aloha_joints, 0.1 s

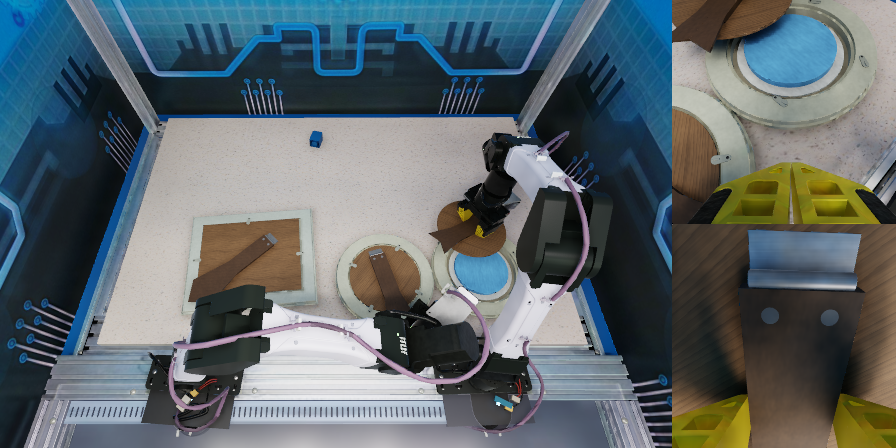R joints -8 112 86 -70 -3 53, 338 -332 64, -11 7 -99, -86 -51 6, 40. L joints -85 117 85 -15 -34 -30, 105 -215 117, 57 -55 -60, -70 -71 -1, 0. Camera -108 4 844, 50 0 -87, 0 -100 0
[-1.482, 2.045, 1.490, -0.263, -0.598, -0.522, 0.00, -0.142, 1.955, 1.503, -1.226, -0.058, 0.926, 0.43]

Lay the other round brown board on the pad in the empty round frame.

[-1.482, 2.045, 1.490, -0.263, -0.598, -0.522, 0.00, -0.149, 1.813, 1.384, -1.197, -0.024, 0.657, 0.00]
